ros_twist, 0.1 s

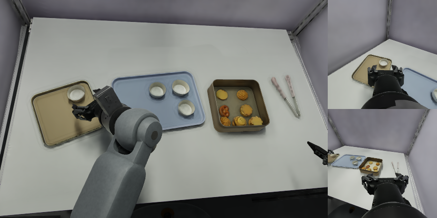R 305 -349 171, 80 19 -58, 25 -97 3, 102. L 488 328 65, 60 50 -63, 64 -77 -1, 74. Camera 151 206 718, 41 -17 -90, -8 -99 15

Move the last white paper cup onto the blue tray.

right_twist: {linear: {x: 0.000, y: 0.000, z: 0.000}, angular: {x: 0.00, y: 0.00, z: 0.00}}
right_gripper: {position: 0.102}
left_twist: {linear: {x: 0.000, y: 0.000, z: 0.000}, angular: {x: 0.00, y: 0.00, z: 0.00}}
left_gripper: {position: 0.074}
